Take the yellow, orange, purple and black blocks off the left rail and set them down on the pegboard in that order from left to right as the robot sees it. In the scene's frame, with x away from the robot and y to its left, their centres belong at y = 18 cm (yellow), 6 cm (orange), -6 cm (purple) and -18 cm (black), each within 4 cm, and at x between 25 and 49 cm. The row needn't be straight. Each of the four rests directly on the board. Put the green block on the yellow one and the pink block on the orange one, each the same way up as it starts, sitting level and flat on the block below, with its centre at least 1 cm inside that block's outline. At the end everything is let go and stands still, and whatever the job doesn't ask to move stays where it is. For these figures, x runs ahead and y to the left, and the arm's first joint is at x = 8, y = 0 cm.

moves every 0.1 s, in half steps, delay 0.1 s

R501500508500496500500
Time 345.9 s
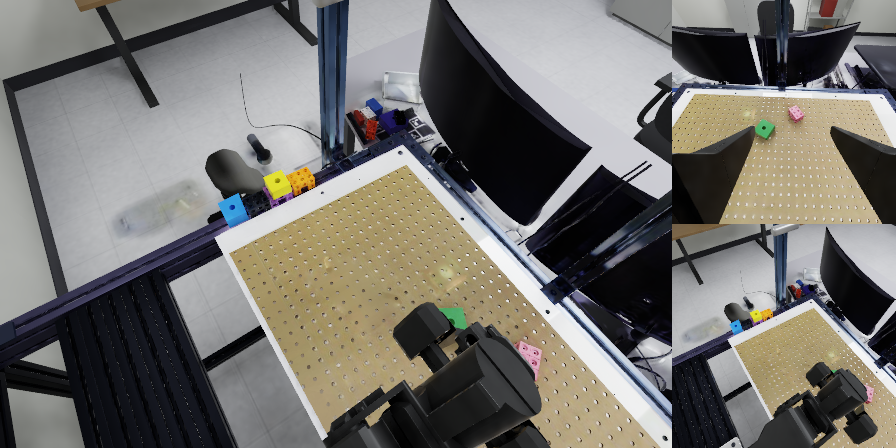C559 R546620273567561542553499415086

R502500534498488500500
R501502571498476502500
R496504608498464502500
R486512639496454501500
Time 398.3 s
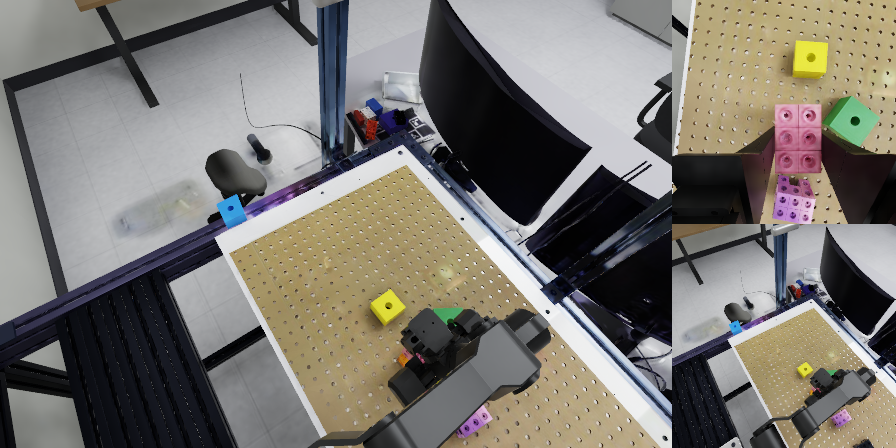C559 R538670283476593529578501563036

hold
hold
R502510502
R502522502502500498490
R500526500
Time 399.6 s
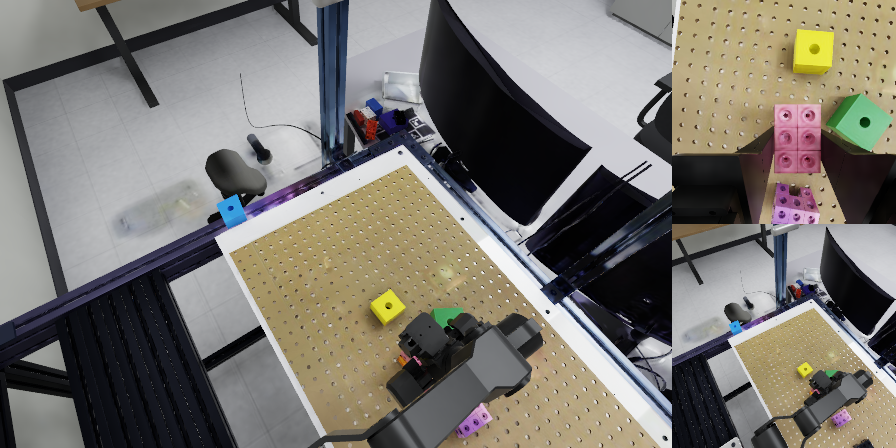C559 R538676283477593529578500563048

R500488498500500500518
R500478498
R500470500
R498468500
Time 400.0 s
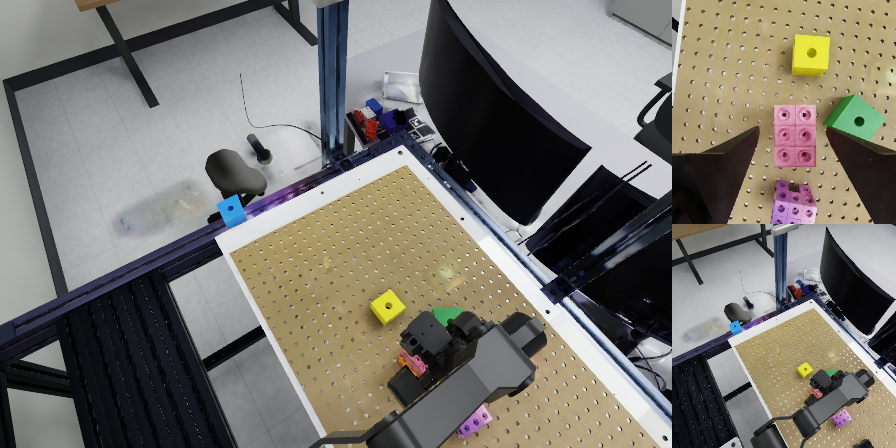C559 R538673283477593530578499562076

R500470500
R500470500
R498470500
R498470500
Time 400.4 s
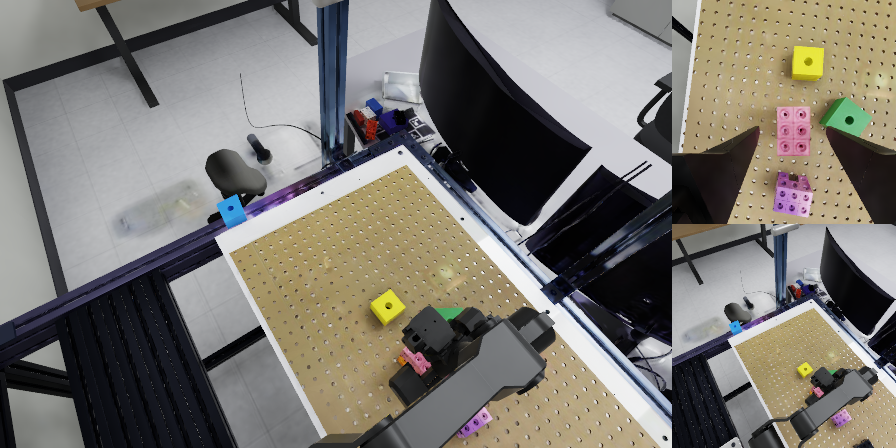C559 R538667283477593530578500562076

R498470500
R500482500
R500494500
hold
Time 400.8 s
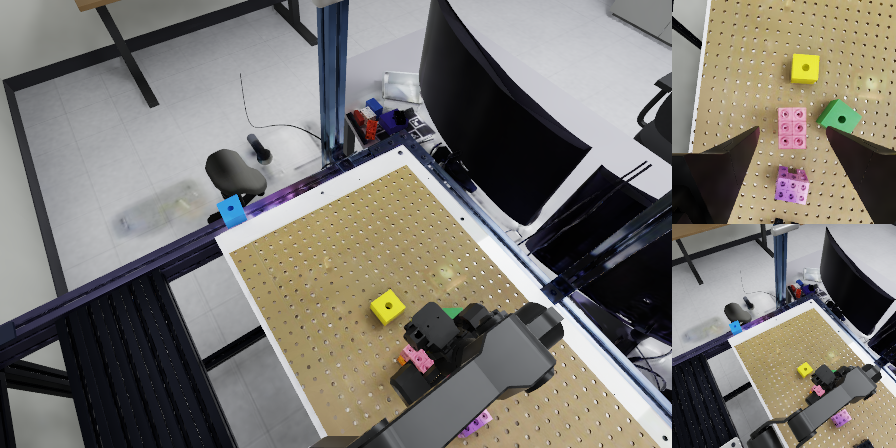C559 R538662283477593530578500562076

hold
R504500502
R513500510496508499500
R523502521492518501500
R532504530488528500500
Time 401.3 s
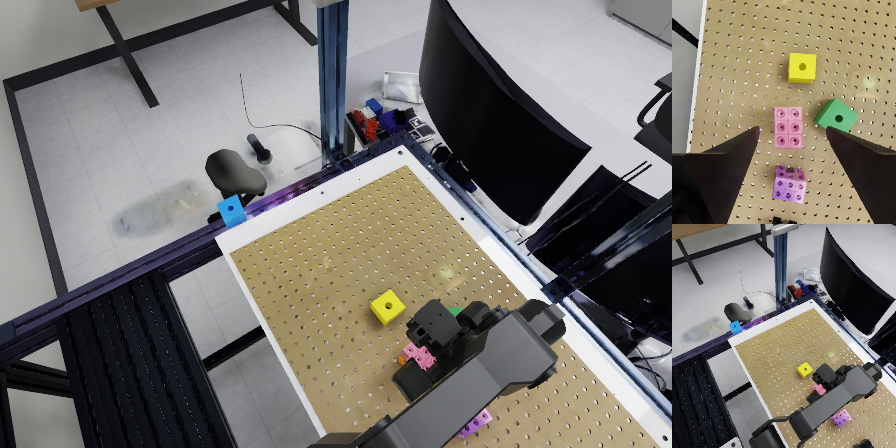C559 R540662284478593529580500560076

R540506537486534498500
R545506544486538498500
R546510548486542498500
R544510550486542496500
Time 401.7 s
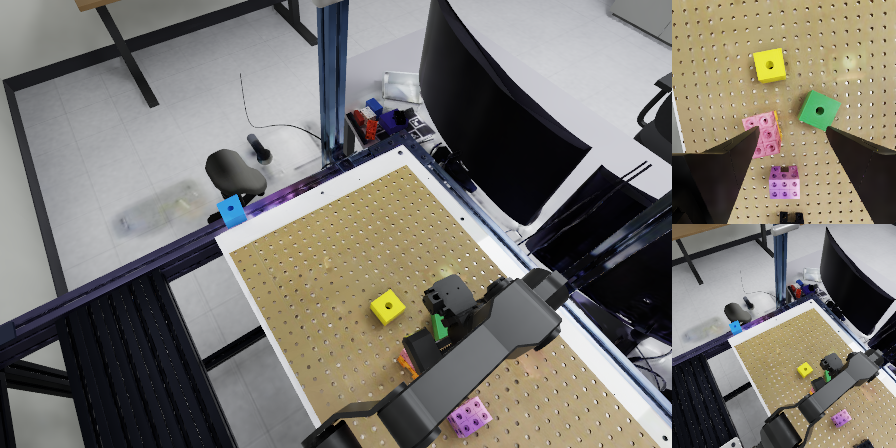C559 R547664292486596524592504539076

R538512549489542494500
R532512547493538495500
R525510540495534495500
R520508529495526495500
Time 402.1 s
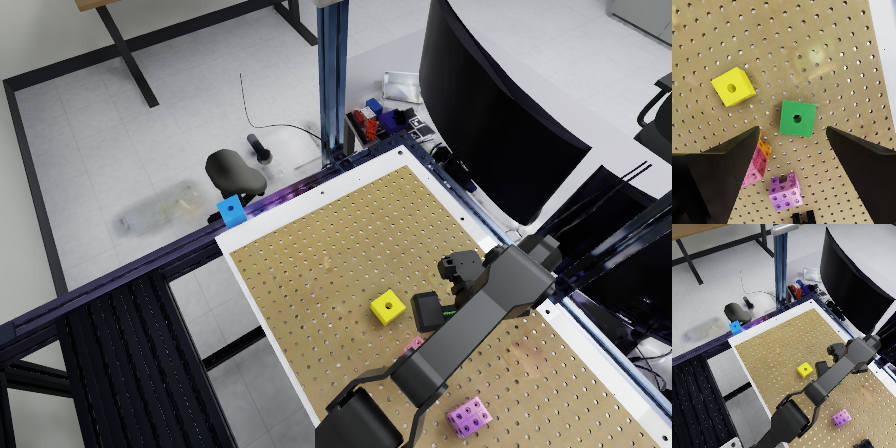C559 R553666302495598519599502512076

R510506517496516498500
R505502507500506500500
hold
hold
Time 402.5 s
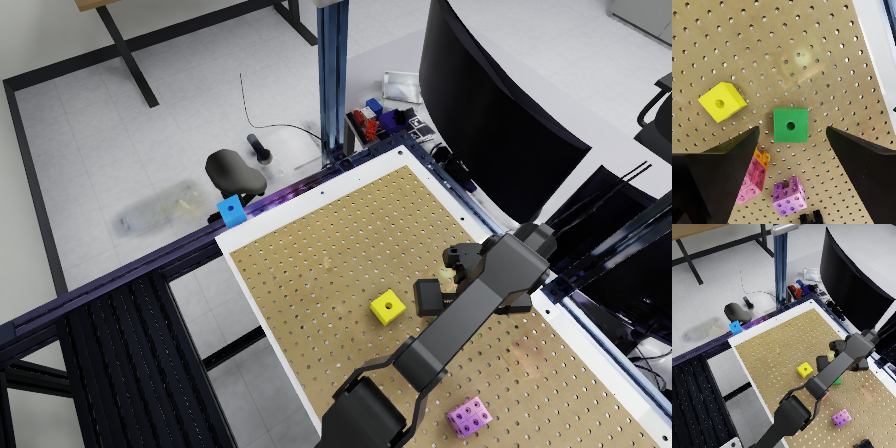C559 R555667305499598518600501502076

hold
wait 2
R500512500496500499500
R498524498494500499500
R499528496492500499500
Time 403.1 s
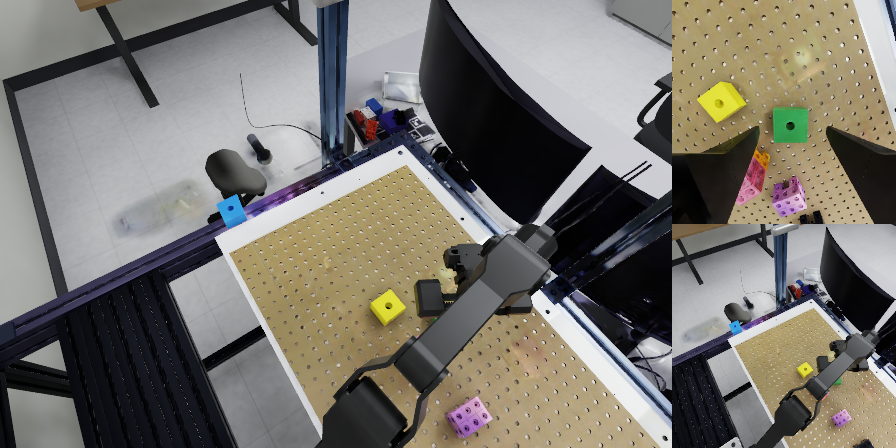C559 R555668305498599517600501503076

R501528496492500499500
R501528496492500499500
R501528496492500499500
R501530496492500501500
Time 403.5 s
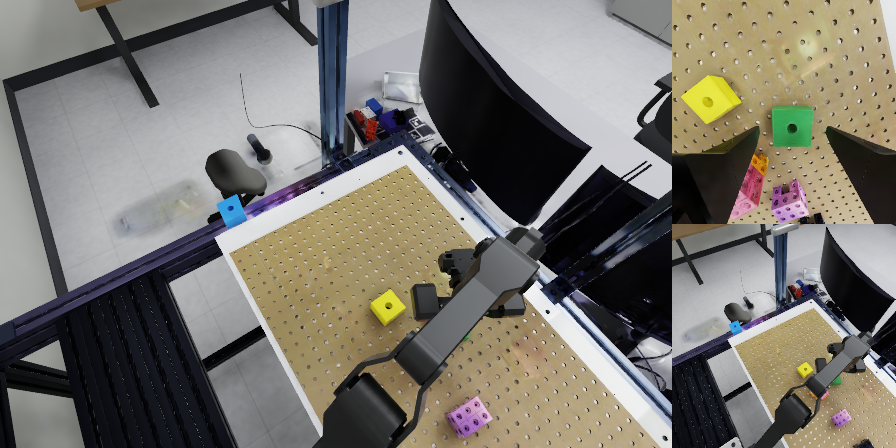C559 R555674304499599511600501503076

R501528496492500501500
R501528496494500499500
R501528496494500499500
R501528496
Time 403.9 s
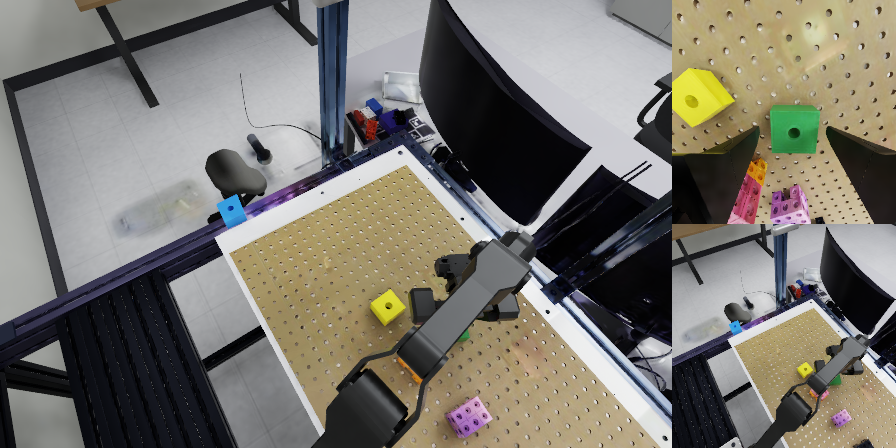C559 R555679303499600507600501503076

R500526498496500499500
R500518498
R502514500
R500518500
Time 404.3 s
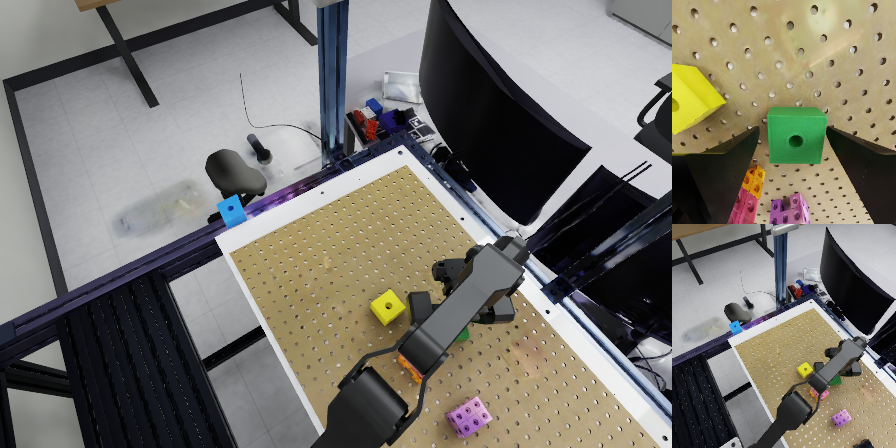C559 R555683303499600505600501504076

R500514500
R500510500
R502508500
R500508500498500500460
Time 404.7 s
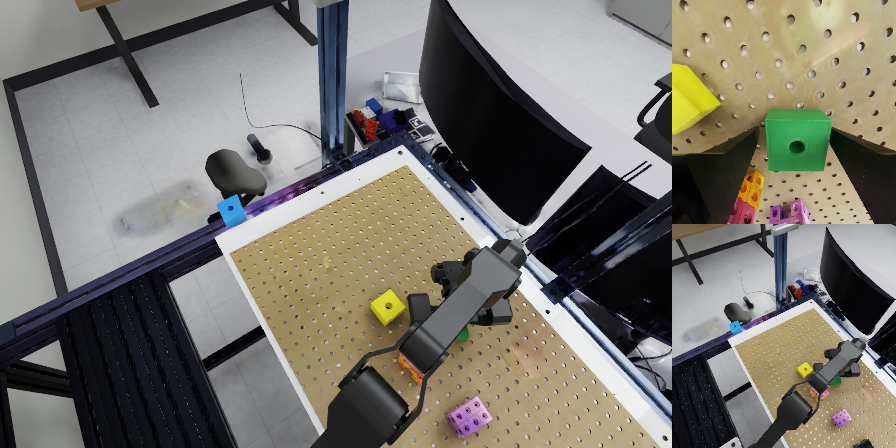C559 R555686303499600505600501504076

R500502500498500500460
R500498500500500500460
R500500498500500500460
R500488498500500500460
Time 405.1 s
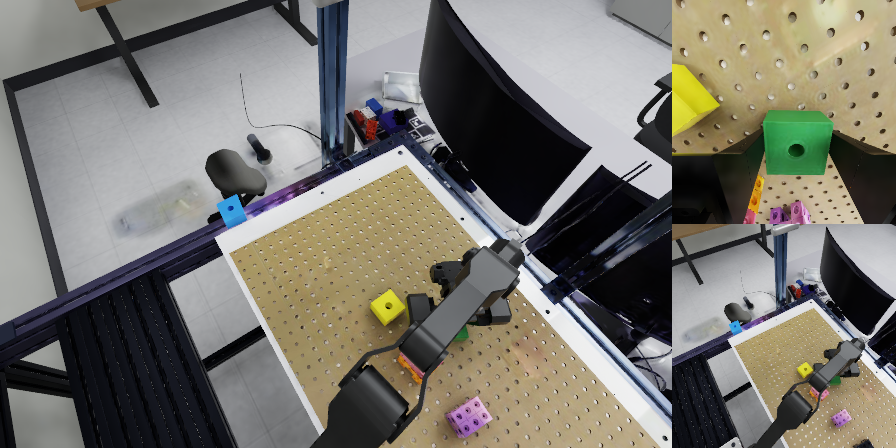C559 R555687303499600504600501504057

R500478498500500500460
R500470500
R500470502
R500470500
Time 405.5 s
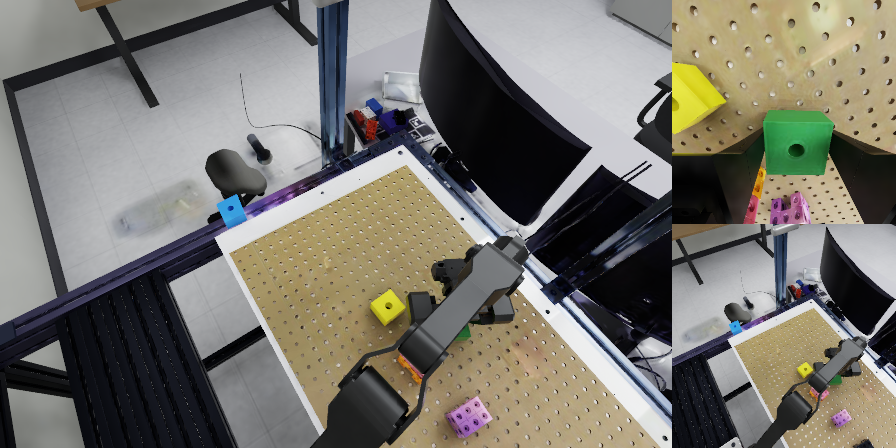C559 R555683302499600504600501504057

R500470500
R500482500
R502492500
hold
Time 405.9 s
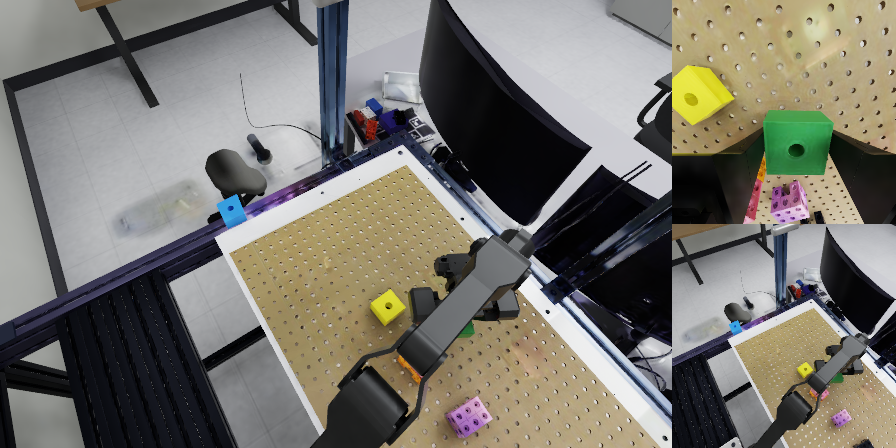C559 R555678302499600504600501504057

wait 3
R481494510500490500490
R436484530502466500490
R381474549504438501490
R350470551504422501490
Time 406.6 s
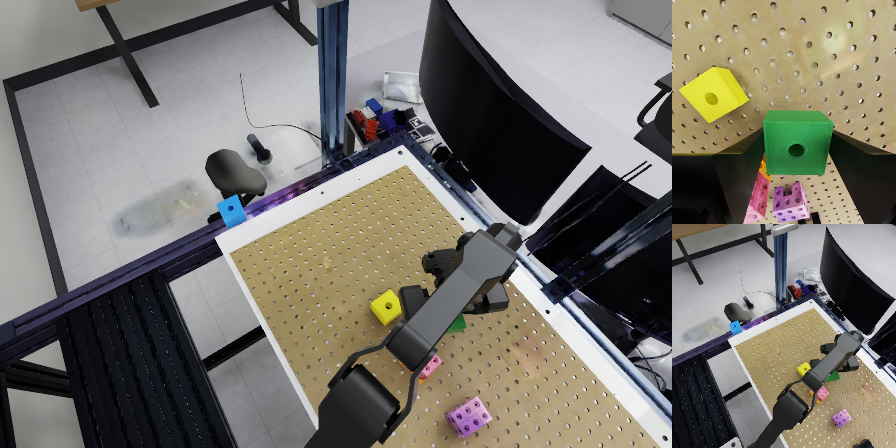C559 R547676306498600504598501518057

R356474536504426501490
R401484517504450502490
R459494505502478502490
R492500499
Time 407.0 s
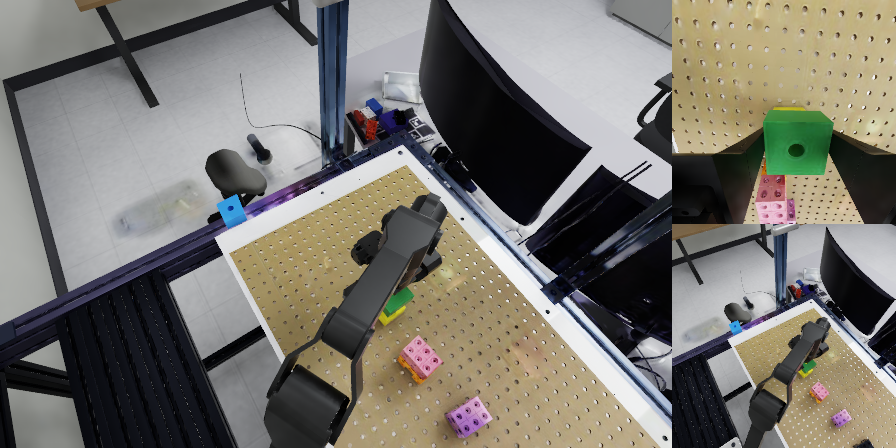C559 R525672313494600506582501558057

hold
hold
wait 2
R500510500498500498490
R500520500
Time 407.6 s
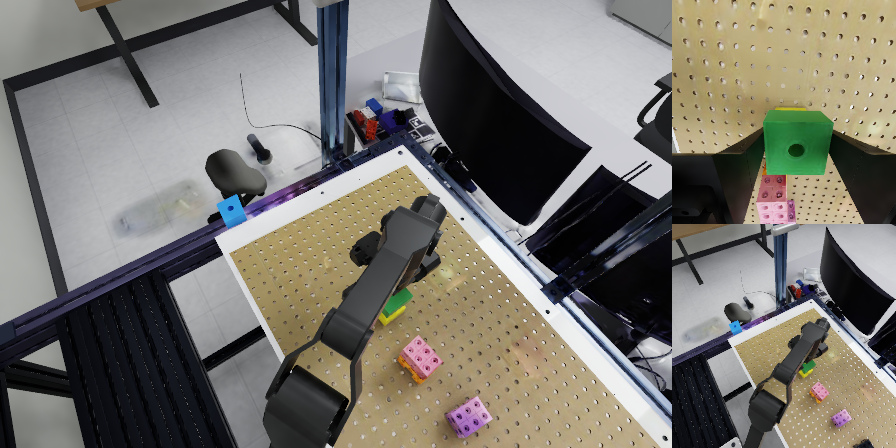C559 R525672313494600506581502558056

R500526500
R500528500498502498490
R502516500
R500512500
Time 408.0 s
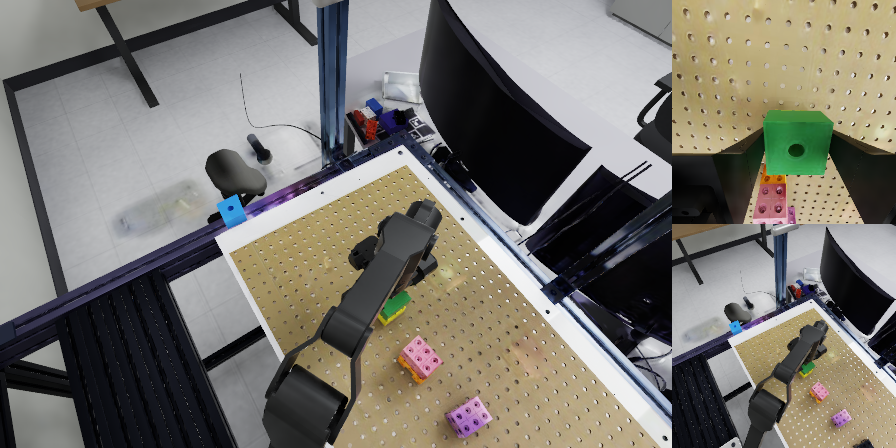C559 R525676312496600505581501558056

R500512500
R500512500
R500510500
R500506500
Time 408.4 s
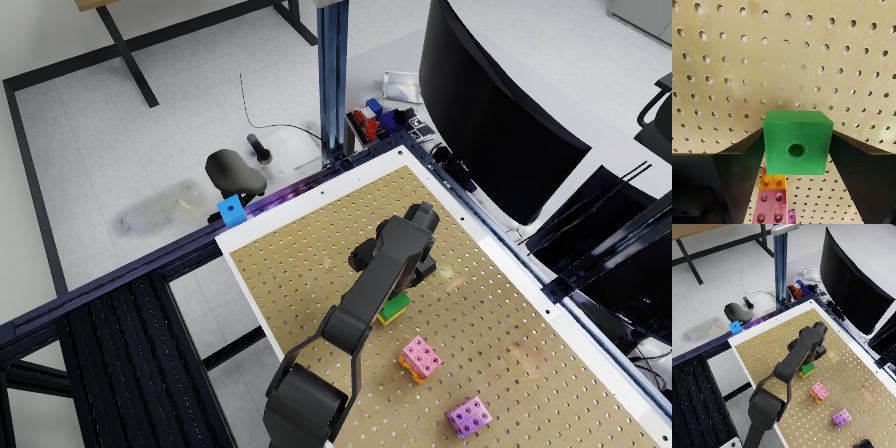C559 R525678312496600505582500558056

hold
R500500500500500500531
R500500500500500500531
R500496500500500500529
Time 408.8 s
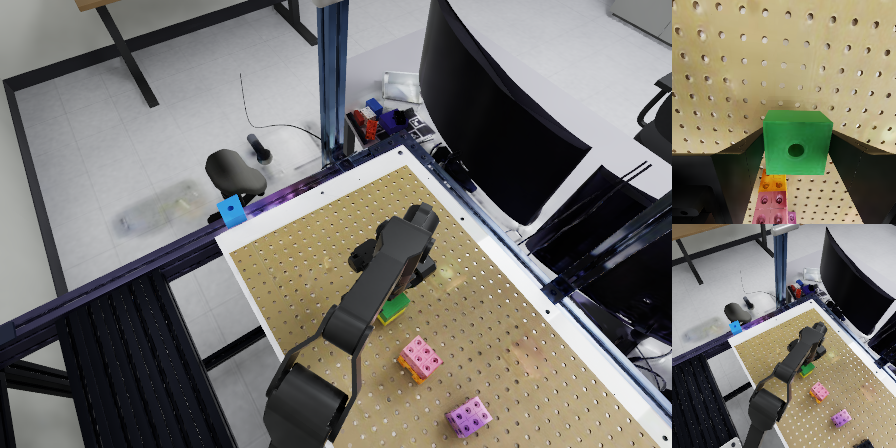C559 R525679312496600505582500558068

R500488500500500500508
R500480500
R500474500
R500472500
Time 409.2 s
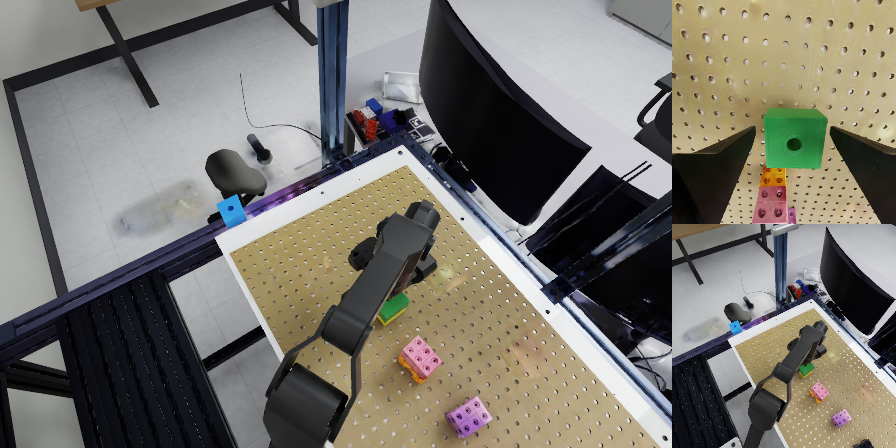C559 R525676312496600504582501558085

R498472500
R500472500
R500472498
R500482500
